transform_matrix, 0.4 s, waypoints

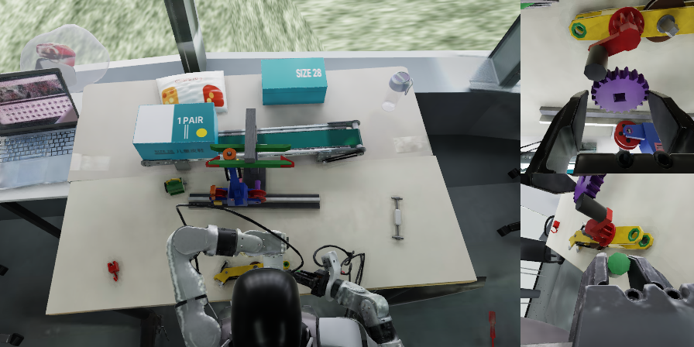R 165 -72 49, 41 83 -38, 35 -52 -78, 17. L 236 -11 86, 26 -1 -97, -1 100 -1, 53. Camera -30 8 1063, 45 0 -90, -3 -100 -2
right matrix: 0.844 0.348 0.408 0.165 -0.185 -0.525 0.831 -0.072 0.504 -0.777 -0.378 0.049; gripper: 0.017
left matrix: -0.966 -0.012 0.260 0.236 -0.014 1.000 -0.006 -0.011 -0.260 -0.009 -0.966 0.086; gripper: 0.053

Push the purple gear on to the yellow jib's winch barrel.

right matrix: 0.844 0.347 0.408 0.165 -0.186 -0.525 0.831 -0.072 0.503 -0.777 -0.378 0.049; gripper: 0.000
left matrix: -0.959 0.121 0.258 0.230 0.117 0.993 -0.029 0.016 -0.260 0.002 -0.966 0.082; gripper: 0.011
